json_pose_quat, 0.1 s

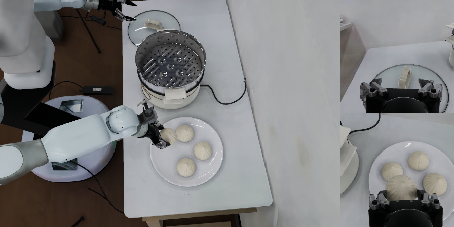R 533 -352 107, 50 12 -86, 23 -97 0, 69. L 430 338 113, 91 -2 -41, -7 -99 -11, 90. Camera 511 -785 1190, 4 45 -89, 100 -9 0
{"right": {"position": [0.533, -0.352, 0.107], "rotation": [0.031, -0.958, -0.114, -0.262], "gripper": 0.069}, "left": {"position": [0.430, 0.338, 0.113], "rotation": [0.027, -0.836, 0.059, -0.545], "gripper": 0.090}}

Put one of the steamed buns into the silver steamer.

{"right": {"position": [0.534, -0.352, 0.109], "rotation": [0.031, -0.958, -0.113, -0.263], "gripper": 0.067}}
